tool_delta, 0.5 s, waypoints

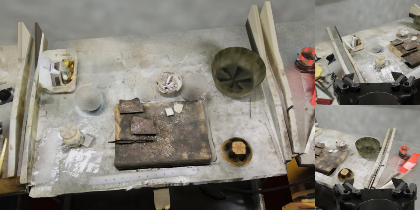R 434 605 166, -32 58 75, 91 -2 40, 90. L -433 618 156, 29 60 74, 93 2 -38, 90. Camera 864, -3 87 48, 100 4 0

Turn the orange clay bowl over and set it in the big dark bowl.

L533647612483487511500
